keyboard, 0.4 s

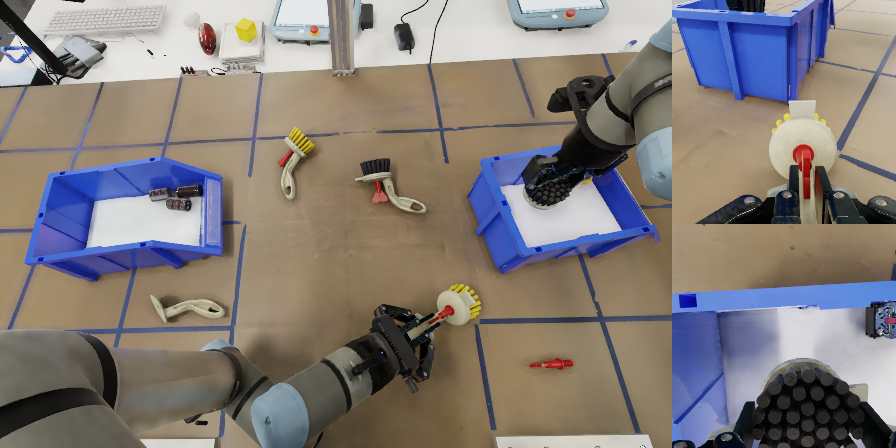R 362 547 310, 1 100 1, 99 -1 12, 70. L 131 606 77, 76 47 44, 50 1 -87, 14. Camera 687, -5 91 41, 100 6 0

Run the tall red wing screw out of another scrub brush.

R> f34 x41 L> d2 f1 w1 x14
